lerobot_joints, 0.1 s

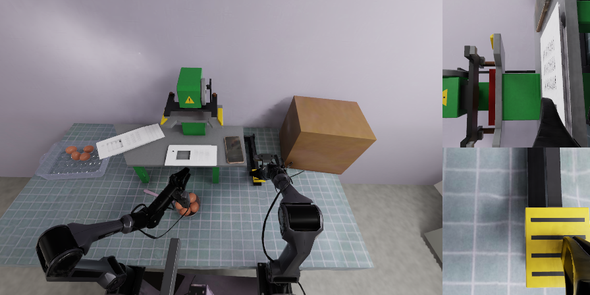R joints 0 98 -61 7 27 -6, 416 -288 86, 47 1 -88, 2 -100 0, 0. L joints -44 84 -32 -14 -50 105, 339 59 213, 86 -51 0, 0 1 -100, 33. Camera -69 -65 893, 63 -2 -78, 0 -100 3
{"right_j1.pos": 0.0, "right_j2.pos": 98.4, "right_j3.pos": -61.3, "right_j4.pos": 6.9, "right_j5.pos": 26.6, "right_j6.pos": -6.0, "right_grip.pos": 0, "left_j1.pos": -44.0, "left_j2.pos": 83.9, "left_j3.pos": -31.6, "left_j4.pos": -14.3, "left_j5.pos": -49.7, "left_j6.pos": 104.8, "left_grip.pos": 33}

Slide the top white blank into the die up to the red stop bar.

{"right_j1.pos": 0.0, "right_j2.pos": 98.4, "right_j3.pos": -61.3, "right_j4.pos": 6.9, "right_j5.pos": 26.6, "right_j6.pos": -6.0, "right_grip.pos": 0, "left_j1.pos": -41.9, "left_j2.pos": 81.7, "left_j3.pos": -29.4, "left_j4.pos": -13.7, "left_j5.pos": -49.7, "left_j6.pos": 104.3, "left_grip.pos": 34}
